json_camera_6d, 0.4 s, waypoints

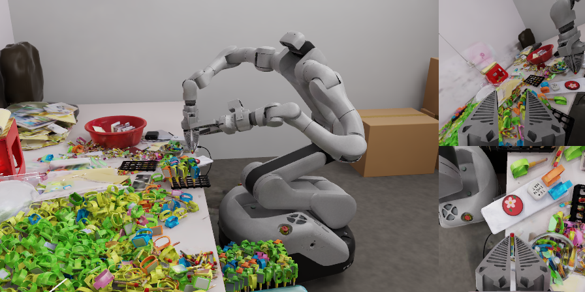R -143 19 2263, 2 96 28, -99 6 -14, 8. L -91 -70 1822, -92 17 36, 40 27 88, 77. Camera 839, 0 -94 -34
{"right": {"position": [-0.143, 0.019, 2.263], "rotation": [0.151, 0.271, -0.951, -0.988, 0.062, -0.139], "gripper": 0.008}, "left": {"position": [-0.091, -0.070, 1.822], "rotation": [-0.047, -0.948, 0.314, 0.398, 0.271, 0.877], "gripper": 0.077}}

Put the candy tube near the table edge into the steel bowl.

{"right": {"position": [-0.148, -0.023, 2.247], "rotation": [0.150, 0.270, -0.951, -0.989, 0.047, -0.143], "gripper": 0.004}, "left": {"position": [-0.091, -0.070, 1.822], "rotation": [-0.046, -0.948, 0.314, 0.398, 0.271, 0.876], "gripper": 0.078}}
